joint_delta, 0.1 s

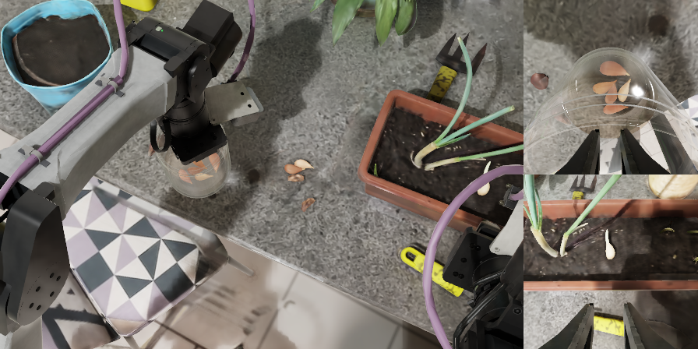R joints -18 47 42 -39 0 0, 253 -309 208, 69 -22 -69, -30 -95 0, 20. L joints -24 120 99 -69 0 32, 370 69 101, 1 0 -100, -82 -57 0, 13. Camera 78 -56 854, 32 3 -95, 10 -99 0

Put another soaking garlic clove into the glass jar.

R500500500500500500501 L497495599395496501498
